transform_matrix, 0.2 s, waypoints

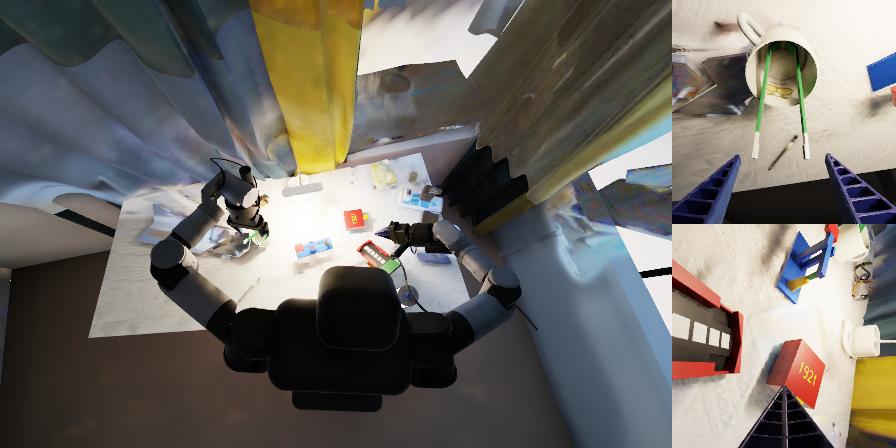R 385 -144 101, 9 80 -59, 49 48 72, 0. L 346 333 184, -18 3 -98, -14 -99 0, 75. Camera 42 21 1297, 30 0 -95, 3 -100 1
right matrix: -0.866 0.493 0.090 0.385 0.358 0.482 0.800 -0.144 0.350 0.724 -0.594 0.101; gripper: 0.000
left matrix: 0.974 -0.140 -0.179 0.346 -0.137 -0.990 0.027 0.333 -0.181 -0.002 -0.983 0.184; gripper: 0.075

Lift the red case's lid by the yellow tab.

right matrix: -0.769 0.620 0.156 0.410 0.469 0.382 0.796 -0.150 0.434 0.685 -0.585 0.081
left matrix: 0.974 -0.139 -0.180 0.346 -0.137 -0.990 0.027 0.333 -0.182 -0.002 -0.983 0.184; gripper: 0.076
